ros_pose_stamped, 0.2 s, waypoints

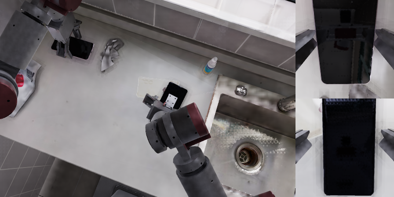R 464 -37 29, 42 -1 -91, -11 -99 -4, 81. L 545 356 36, -1 8 -100, 100 4 -1, 71. Camera 275 -32 810, 23 8 -97, 35 -94 0
right_pose: {position: {x: 0.4637, y: -0.0369, z: 0.0295}, orientation: {x: -0.975, y: 0.057, z: -0.217, w: 0.010}}
right_gripper: {position: 0.0814}
left_pose: {position: {x: 0.5455, y: 0.3562, z: 0.0358}, orientation: {x: -0.693, y: -0.719, z: -0.026, w: 0.033}}
left_gripper: {position: 0.0707}

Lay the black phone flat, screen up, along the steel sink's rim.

right_pose: {position: {x: 0.4639, y: -0.0380, z: 0.0145}, orientation: {x: -0.974, y: 0.060, z: -0.217, w: 0.007}}
right_gripper: {position: 0.0826}
left_pose: {position: {x: 0.5455, y: 0.3563, z: 0.0357}, orientation: {x: -0.693, y: -0.719, z: -0.026, w: 0.033}}
left_gripper: {position: 0.0584}
